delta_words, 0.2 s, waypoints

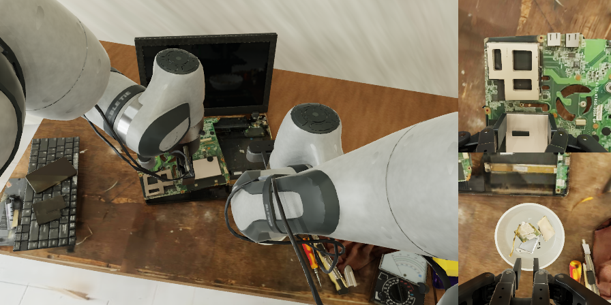R 151 753 328, 0 100 0, 99 0 13, 19. L -50 772 450, -1 100 1, -25 -1 97, 53. Camera 845, 6 83 55, 100 -8 0

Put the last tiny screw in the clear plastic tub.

R right 0 tipaway 0 close 1 L right 13 down 8 away 5 tipaway 0 close 39
